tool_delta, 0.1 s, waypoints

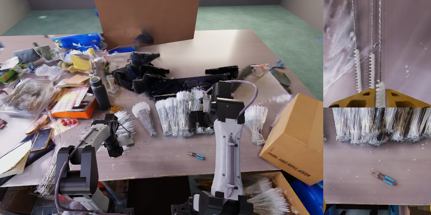R 174 552 403, -5 88 47, 100 2 6, 94. L -227 798 389, 6 100 2, 45 -1 -89, 7. Camera 854, 0 75 66, 100 0 0

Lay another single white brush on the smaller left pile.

R500500500 L367446450508510452493
